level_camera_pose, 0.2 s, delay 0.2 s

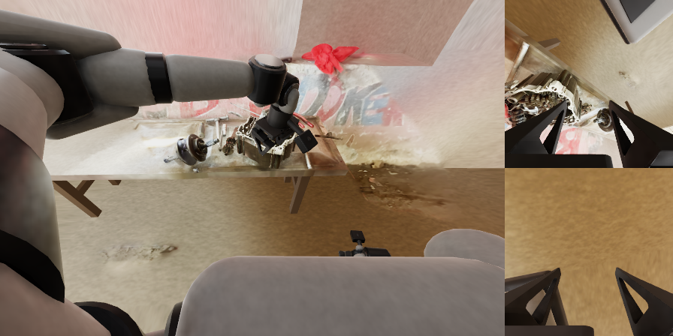R 419 784 223, 20 95 24, 98 -17 -14, 89. L 54 324 402, -12 98 13, -72 0 -70, 70. Base. Camera 515, 0 72 69, 100 0 0
R605696306520595524598483486089 L514581350488598513428500430070 B500500500

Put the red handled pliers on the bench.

L514581351488598513428500430071 B520500489
